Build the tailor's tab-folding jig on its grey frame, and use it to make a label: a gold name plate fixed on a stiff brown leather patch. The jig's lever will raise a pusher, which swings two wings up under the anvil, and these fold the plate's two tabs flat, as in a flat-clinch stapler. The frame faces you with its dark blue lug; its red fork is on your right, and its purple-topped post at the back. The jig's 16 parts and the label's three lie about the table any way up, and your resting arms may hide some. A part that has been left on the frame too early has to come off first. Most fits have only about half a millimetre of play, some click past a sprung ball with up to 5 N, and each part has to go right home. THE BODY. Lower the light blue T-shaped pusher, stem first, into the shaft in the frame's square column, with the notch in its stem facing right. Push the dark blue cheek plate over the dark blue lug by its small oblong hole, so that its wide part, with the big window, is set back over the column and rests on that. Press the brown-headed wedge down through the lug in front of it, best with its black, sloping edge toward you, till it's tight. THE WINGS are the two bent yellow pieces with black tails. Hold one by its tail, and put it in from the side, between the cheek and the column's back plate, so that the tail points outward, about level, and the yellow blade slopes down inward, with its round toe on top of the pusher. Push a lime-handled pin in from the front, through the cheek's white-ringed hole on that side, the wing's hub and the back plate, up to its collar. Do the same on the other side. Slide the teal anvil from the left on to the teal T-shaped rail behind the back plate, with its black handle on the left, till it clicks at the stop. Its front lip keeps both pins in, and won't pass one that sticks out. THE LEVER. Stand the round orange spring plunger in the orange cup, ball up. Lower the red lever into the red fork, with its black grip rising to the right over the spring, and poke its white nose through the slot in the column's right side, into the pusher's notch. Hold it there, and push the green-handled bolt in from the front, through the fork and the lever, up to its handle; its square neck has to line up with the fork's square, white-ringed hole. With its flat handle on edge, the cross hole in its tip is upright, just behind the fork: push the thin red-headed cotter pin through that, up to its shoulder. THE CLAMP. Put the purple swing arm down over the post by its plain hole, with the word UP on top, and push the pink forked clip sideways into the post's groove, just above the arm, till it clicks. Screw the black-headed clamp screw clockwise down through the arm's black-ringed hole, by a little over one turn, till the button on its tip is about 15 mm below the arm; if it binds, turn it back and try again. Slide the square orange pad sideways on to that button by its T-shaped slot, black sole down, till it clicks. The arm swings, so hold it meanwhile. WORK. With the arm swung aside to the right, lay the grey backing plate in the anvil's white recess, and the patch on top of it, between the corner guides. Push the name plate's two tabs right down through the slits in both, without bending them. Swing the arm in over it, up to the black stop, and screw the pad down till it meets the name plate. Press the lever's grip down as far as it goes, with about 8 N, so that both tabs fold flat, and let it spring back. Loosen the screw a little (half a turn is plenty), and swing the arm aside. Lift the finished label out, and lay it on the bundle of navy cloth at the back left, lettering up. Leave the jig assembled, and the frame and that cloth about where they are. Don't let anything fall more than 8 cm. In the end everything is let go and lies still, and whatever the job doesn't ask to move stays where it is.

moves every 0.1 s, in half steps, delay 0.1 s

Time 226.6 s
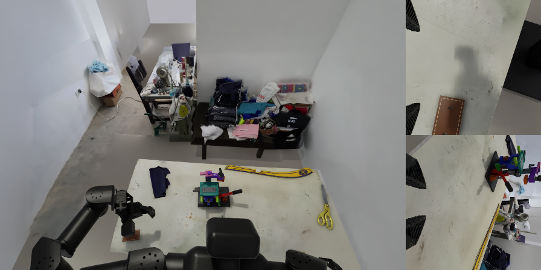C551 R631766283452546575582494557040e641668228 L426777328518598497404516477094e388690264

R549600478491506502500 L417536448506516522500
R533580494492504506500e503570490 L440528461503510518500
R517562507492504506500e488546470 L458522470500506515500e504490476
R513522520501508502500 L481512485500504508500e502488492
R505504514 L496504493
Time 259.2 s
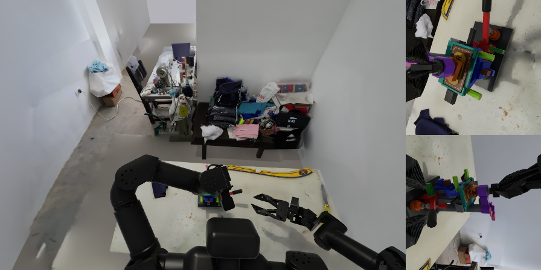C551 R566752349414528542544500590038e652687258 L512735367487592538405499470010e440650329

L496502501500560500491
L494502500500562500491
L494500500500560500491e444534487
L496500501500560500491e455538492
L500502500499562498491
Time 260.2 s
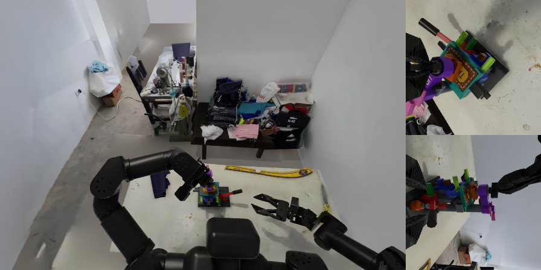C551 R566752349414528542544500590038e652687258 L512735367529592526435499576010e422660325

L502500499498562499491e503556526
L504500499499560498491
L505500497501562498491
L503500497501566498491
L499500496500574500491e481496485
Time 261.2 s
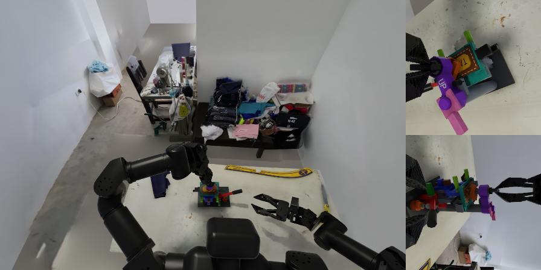C551 R566752349414528542544500590038e652687258 L513735366536592484545498589010e421670328

L499504498498530499491
L501504498499514502491
L501504498
L499502496
hold
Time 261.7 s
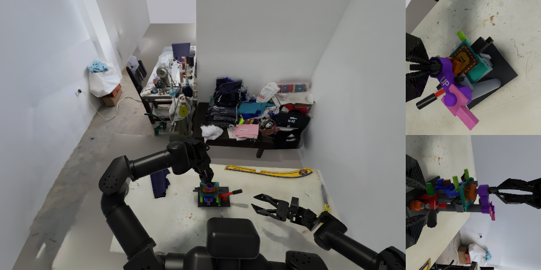C551 R566752349414528542544500590038e652687258 L513735366532592477560499580010e423672330

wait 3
L498500499499516502491
L498500501499530504491
L499502502499528502491
L499502502500524500491
L499502502498512499491e514486504
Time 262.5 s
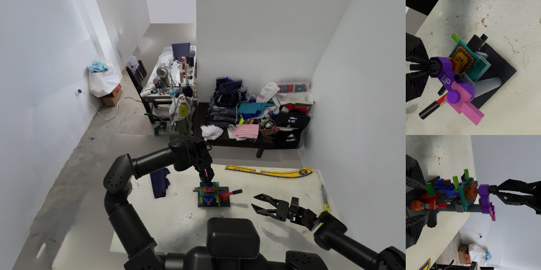C551 R566752349414528542544500590038e652687258 L512735365526593473574499568010e426672332

Le508482500
hold
hold
hold
hold
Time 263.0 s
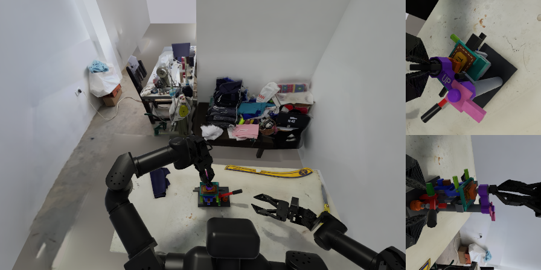C551 R566752349414528542544500590038e652687258 L512736365525592471576500565010e427671332

R489498511494488490470
R478498521491474481470
R460478539497460472478
R452478545497452464493
R444470553501454459500
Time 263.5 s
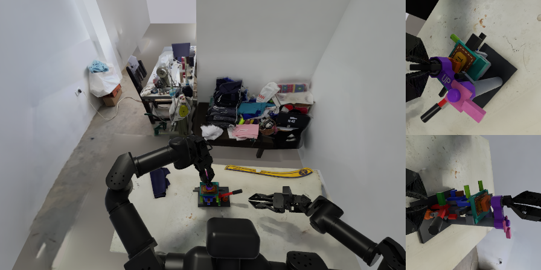C551 R561755351414547520524503597009e651691267 L512736366525592471576500565010e427671332

R439470556504456454500
R439476556505468452500
R440482554504480449500
R448502540503492457500
R452516530507500469500e442508584
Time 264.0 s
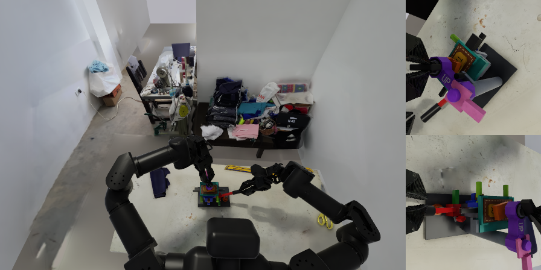C551 R551754363442581498498502600008e641698298 L512736366525592471576500565010e427671332

R482526512502500484500e472516534
R497524497
R511518499
R507508498
hold
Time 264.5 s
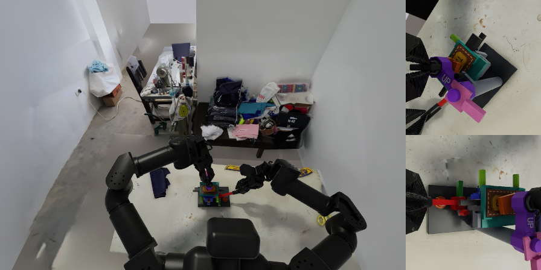C551 R549759366451587499498500600008e636700306 L512736366525592471576500565010e427671332

hold
R504510499
R511518499
R517524498
R518526501
R518530501
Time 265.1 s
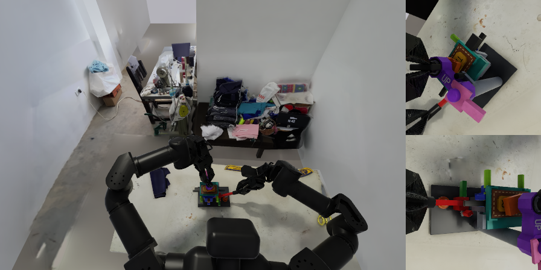C551 R550762366450587499498499600008e637701305 L512736366525592471576500565010e427671332

R519530499
R517532498
R519536499
R521544499
R517540498
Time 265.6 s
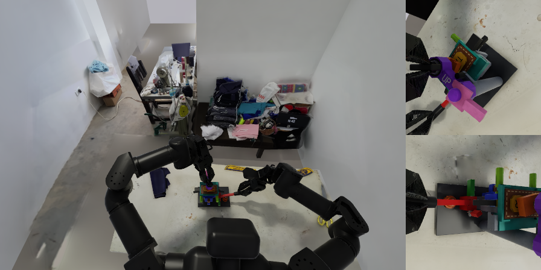C551 R553768366450586499497499600008e638702302 L512735366525592471576500565010e427670332

R511528497
R509524496
R509524498
R509524498
R507520498
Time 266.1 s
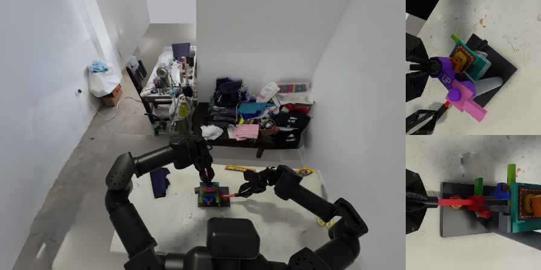C551 R555773367450587499498499600008e638704301 L512735366525592471576500565010e427670332

R507520498
R507518498
R507518498
R505518497
R505518497
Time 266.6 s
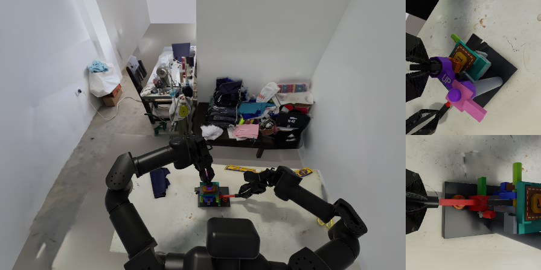C551 R555775367450587499498499600008e638705301 L512735366525592471576500565010e427670332

R505514497
R505512497
R505510497
R505510497
R505510497
R505510497
R505510497
R505510497
R501492498
R499472498
R492458500
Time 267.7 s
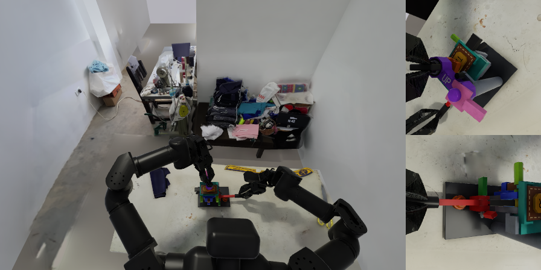C551 R556775366450587499498500600008e638704301 L512736366525592471576500565010e427670332

R485452502
R481452503
R477452502
R470452502
R466452501
